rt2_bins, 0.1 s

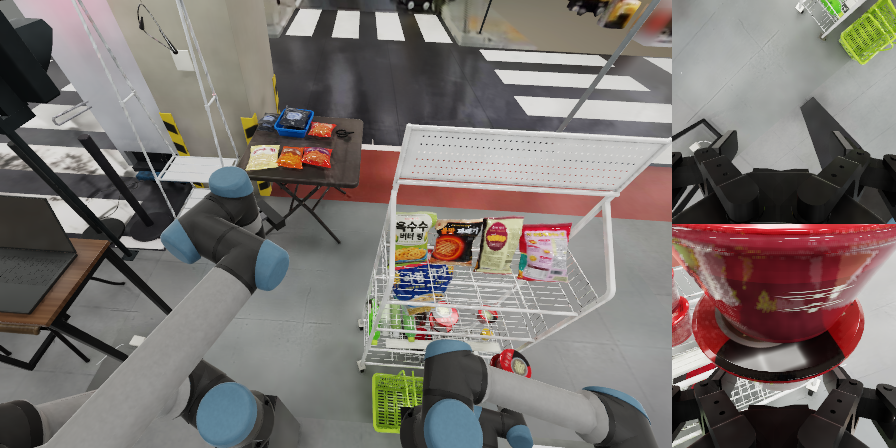R 244 -683 -359, 75 -26 -61, -38 -92 -8, 76. L 334 243 306, 0 0 -100, -67 -74 0, 85. Camera -62 19 956, 65 3 -76, 7 -100 2

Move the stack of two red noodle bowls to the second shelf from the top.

0 129 127 131 127 128 128 69 128 128 128 128 128 128 0
